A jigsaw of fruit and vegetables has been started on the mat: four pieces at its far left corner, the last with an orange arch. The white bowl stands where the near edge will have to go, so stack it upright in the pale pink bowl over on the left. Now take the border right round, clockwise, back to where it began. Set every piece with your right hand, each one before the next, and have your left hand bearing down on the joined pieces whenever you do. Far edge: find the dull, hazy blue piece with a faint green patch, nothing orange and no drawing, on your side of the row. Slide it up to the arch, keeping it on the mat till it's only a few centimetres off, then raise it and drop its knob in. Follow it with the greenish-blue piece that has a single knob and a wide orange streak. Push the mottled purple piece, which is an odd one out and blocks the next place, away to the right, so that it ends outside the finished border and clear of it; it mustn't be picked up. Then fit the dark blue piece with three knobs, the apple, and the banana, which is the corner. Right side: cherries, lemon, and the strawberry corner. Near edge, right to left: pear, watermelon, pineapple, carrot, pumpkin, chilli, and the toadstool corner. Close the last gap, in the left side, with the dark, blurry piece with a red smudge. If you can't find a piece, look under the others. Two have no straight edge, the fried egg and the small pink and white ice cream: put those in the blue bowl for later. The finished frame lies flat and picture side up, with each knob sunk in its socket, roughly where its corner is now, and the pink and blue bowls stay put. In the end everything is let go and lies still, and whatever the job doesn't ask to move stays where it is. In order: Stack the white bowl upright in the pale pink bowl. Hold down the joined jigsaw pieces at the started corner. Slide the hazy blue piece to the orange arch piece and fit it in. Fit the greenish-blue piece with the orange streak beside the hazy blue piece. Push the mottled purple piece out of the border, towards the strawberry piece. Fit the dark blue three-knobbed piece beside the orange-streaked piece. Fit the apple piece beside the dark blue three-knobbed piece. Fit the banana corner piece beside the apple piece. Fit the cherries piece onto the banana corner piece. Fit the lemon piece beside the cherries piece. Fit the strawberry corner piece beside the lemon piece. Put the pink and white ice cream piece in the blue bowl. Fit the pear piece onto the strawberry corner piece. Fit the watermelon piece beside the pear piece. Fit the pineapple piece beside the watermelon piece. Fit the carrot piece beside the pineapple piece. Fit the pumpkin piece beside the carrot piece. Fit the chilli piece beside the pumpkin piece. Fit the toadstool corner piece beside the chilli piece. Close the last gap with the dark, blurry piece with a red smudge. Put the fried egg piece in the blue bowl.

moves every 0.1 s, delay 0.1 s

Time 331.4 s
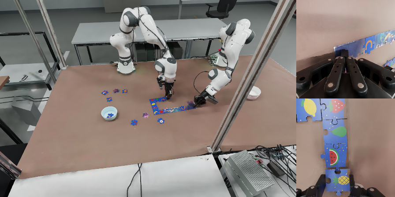C543 R542740517499600501480499598044e479594577 L593741492444582491419443488000e681625581

R502508498 L499505500
R503507497 L500505499
R503507497 L500505499
R504507497 L500505500
R504507497 L499505499
R503507497 L500505499
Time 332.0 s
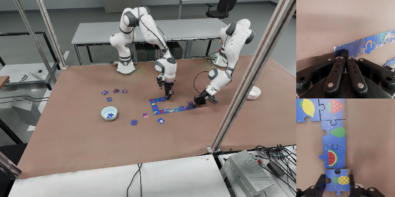C543 R542740517499600501480499598044e480594577 L593741492444582491419443488000e681625581

R503506497 L500505500
R502504497 L500505499
R502502497 L500505499
R502500497 L500505499
